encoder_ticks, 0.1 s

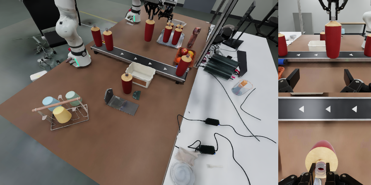R joints 32 15 13 -87 -2 101 132, 460 -97 365, -3 2 -100, -100 -6 3, 24. L joints 0 12 -19 -129 -92 115 140, 498 158 270, 0 -97 -24, -100 -1 1, 88. Camera 835 -1113 772, -22 55 -81, 89 45 6
2409,2223,2193,1057,2029,3201,3548,24,2052,2184,1834,584,1001,3358,3641,88

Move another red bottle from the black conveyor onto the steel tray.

2434,2306,2190,1182,1988,3162,3586,0,2017,2181,1809,592,951,3418,3638,88
